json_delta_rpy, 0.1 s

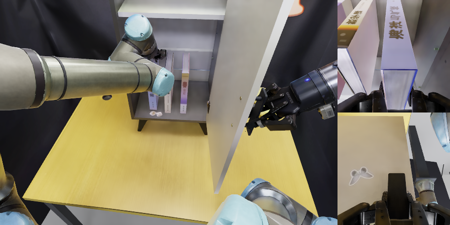R 250 -200 500, 2 74 -67, -100 3 0, 32. L 694 84 388, 66 -4 -75, 5 100 0, 35. Camera -116 -4 908, 69 1 -73, 2 -100 0

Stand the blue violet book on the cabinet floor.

{"right": {"grip": 0.01}, "left": {"position": {"x": -0.1, "y": 0.1, "z": -6.5}, "grip": 0.00}}
